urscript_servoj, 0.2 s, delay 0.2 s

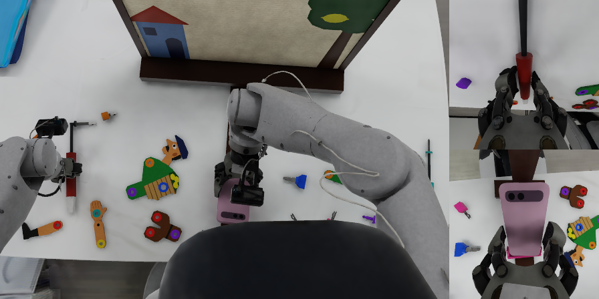R joints -7 -94 -45 -50 -111 -37 -70, 254 9 72, -69 14 -71, 10 99 9, 81. L joints 76 -37 -60 -83 28 14 -65, 310 429 12, 1 0 -100, 7 -100 0, 26. Camera 193 31 1072, 17 0 -99, 1 -100 0
servoj([-0.1183, -1.6380, -0.7915, -0.8724, -1.9315, -0.6402, -1.2230]) # right
rq_move(83) # right
servoj([1.3267, -0.6409, -1.0447, -1.4464, 0.4972, 0.2368, -1.1294]) # left
rq_move(201) # left

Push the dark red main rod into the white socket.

servoj([-0.1191, -1.6368, -0.7914, -0.8698, -1.9303, -0.6417, -1.2264]) # right
rq_move(51) # right
servoj([1.3269, -0.6459, -1.0421, -1.4441, 0.4960, 0.2366, -1.1313]) # left
rq_move(255) # left
